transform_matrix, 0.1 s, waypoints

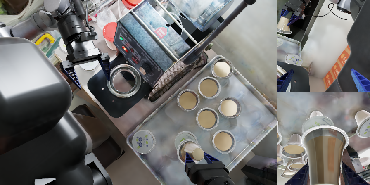R 279 -388 206, 16 40 -90, -78 61 13, 55. L 177 17 281, -27 -96 0, -83 23 50, 103. Camera 191 -191 951, 11 13 -99, 76 -65 0
right matrix: -0.605 -0.779 0.163 0.279 -0.680 0.612 0.403 -0.388 -0.413 0.133 -0.901 0.206; gripper: 0.055
left matrix: 0.485 -0.832 -0.271 0.177 -0.138 0.233 -0.963 0.017 0.864 0.504 -0.002 0.281; gripper: 0.103

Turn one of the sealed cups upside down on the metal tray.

right matrix: -0.643 -0.734 0.218 0.288 -0.644 0.673 0.364 -0.425 -0.414 0.093 -0.906 0.190; gripper: 0.051
left matrix: 0.489 -0.830 -0.267 0.178 -0.141 0.227 -0.964 0.018 0.861 0.509 -0.006 0.281
